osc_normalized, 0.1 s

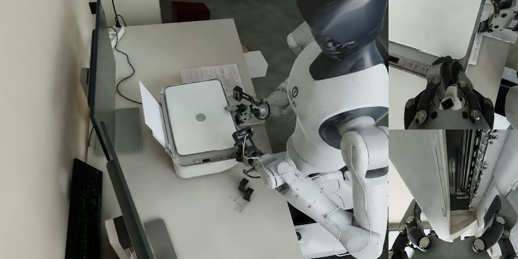R 293 -194 99, 99 9 -9, -8 -1 -100, 120. L 282 2 159, 30 -78 -55, -93 -36 0, 0. Camera 552 672 1290, -8 -57 -82, -99 14 0

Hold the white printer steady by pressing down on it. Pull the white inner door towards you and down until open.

[0.001, 0.001, -0.007, 0.000, 0.000, 0.000, -1.00, 0.000, 0.000, 0.000, 0.000, 0.000, 0.000, 1.00]
